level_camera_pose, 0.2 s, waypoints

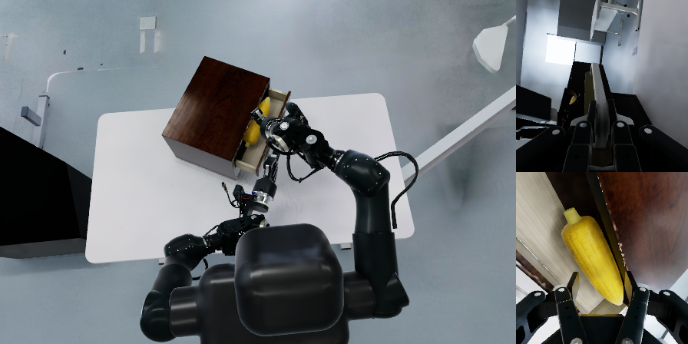R -7 1049 523, -29 80 53, -57 -59 57, 58. L 46 1106 437, 30 11 95, 12 98 -16, 14. Camera 1253, -1 95 32, 100 1 0
R498762381471580553443441557058 L511777359530511595512598484014

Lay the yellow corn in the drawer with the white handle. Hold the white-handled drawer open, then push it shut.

R498763380470580553443441557064 L511777359529511595512598484000
